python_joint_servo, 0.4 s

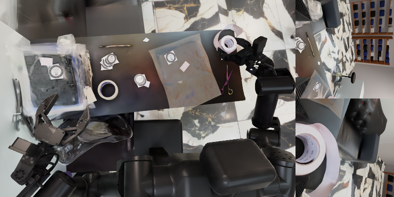R joints -18 -28 0 -116 -11 66 35, 578 -238 22, 70 41 -58, 50 -86 -1, 103. L joints 16 31 94 -148 42 83 -75, 266 434 278, 88 -39 -28, -40 -92 3, 103. Camera 216 247 866, 8 -9 -99, 0 -100 9
right.servo_j([-0.315, -0.485, 0.001, -2.023, -0.194, 1.156, 0.612])
right.gripper.move(0.103)
left.servo_j([0.277, 0.543, 1.642, -2.578, 0.724, 1.442, -1.307])
left.gripper.move(0.103)

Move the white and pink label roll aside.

right.gripper.move(0.072)
